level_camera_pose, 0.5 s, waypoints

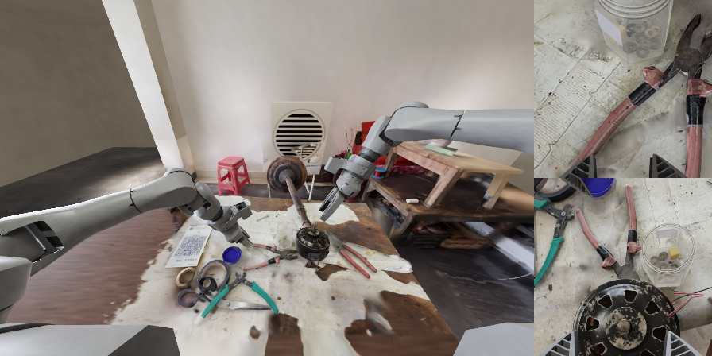R 220 402 434, -43 90 -9, 27 22 94, 61. L -77 563 428, 37 90 25, 48 5 -88, 37. Base. Camera 667, 0 50 87, 100 0 0
R555601358457590491527522594061 L481641357537590525548505412037 B500500500

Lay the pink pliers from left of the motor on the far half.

R555601358457590491528522594062 L495649344546586521541500409037
